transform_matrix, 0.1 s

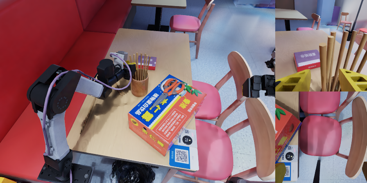R 275 -353 319, 47 0 -88, 2 -100 1, 94. L 508 136 190, 89 -44 -7, -43 -89 15, 36. Camera -122 -4 725, 64 11 -76, 16 -99 0
right matrix: 0.880 0.018 0.474 0.275 0.022 -1.000 -0.003 -0.353 0.474 0.014 -0.880 0.319; gripper: 0.094
left matrix: 0.135 -0.429 0.893 0.508 0.106 -0.890 -0.444 0.136 0.985 0.155 -0.075 0.190; gripper: 0.036

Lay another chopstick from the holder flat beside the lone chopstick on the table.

right matrix: 0.880 0.018 0.474 0.275 0.022 -1.000 -0.003 -0.353 0.474 0.013 -0.881 0.319
left matrix: 0.128 -0.424 0.896 0.508 0.108 -0.892 -0.438 0.136 0.986 0.153 -0.068 0.192; gripper: 0.037
